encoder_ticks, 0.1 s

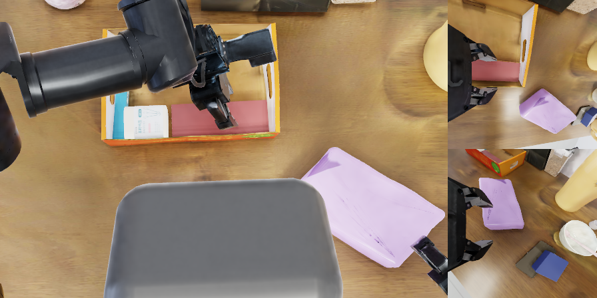R joints 81 -23 -33 -139 -98 29 -30, 96 -353 124, 40 7 -91, -69 -63 -35, 77. L joints -63 19 -91 -85 43 60 -37, 377 -19 94, -21 -33 -92, -96 -10 25, 64. Camera 85 -6 1082, 21 -1 -98, -2 -100 0
2971,1789,1670,468,928,2376,1703,77,1327,2259,1016,1085,2539,2731,1627,64

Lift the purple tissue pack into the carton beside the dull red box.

2951,1786,1689,473,935,2371,1692,76,1400,2259,1110,1042,2606,2781,1759,63
